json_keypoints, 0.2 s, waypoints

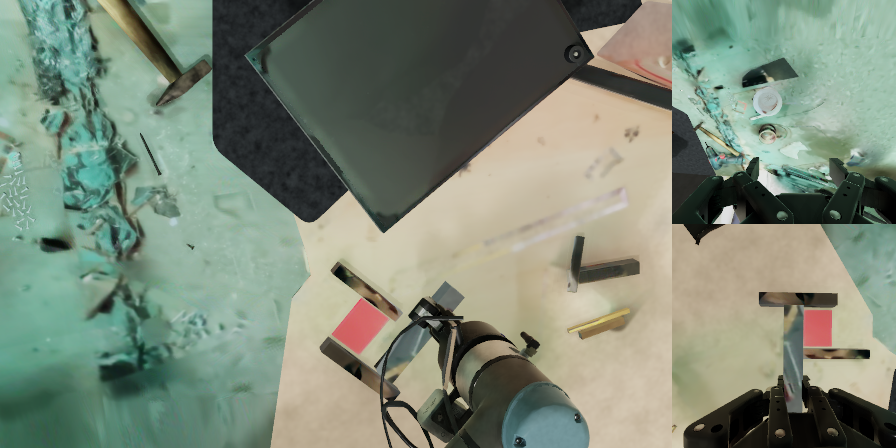R 339 -401 55, 1 1 -100, 59 80 1, 24. L 373 361 414, 47 0 -88, 1 100 0, 88. Camera 672 -80 974, -23 -20 -95, 5 -98 19
{"right": {"points": [337.9, -401.7, 174.5, 326.5, -418.4, 54.2, 352.5, -383.3, 54.8]}, "left": {"points": [316.9, 361.4, 519.7, 373.4, 415.0, 413.7, 372.6, 307.5, 413.4]}}

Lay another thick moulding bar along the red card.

{"right": {"points": [334.3, -394.4, 172.9, 329.9, -401.5, 52.8, 342.0, -385.5, 53.1]}}
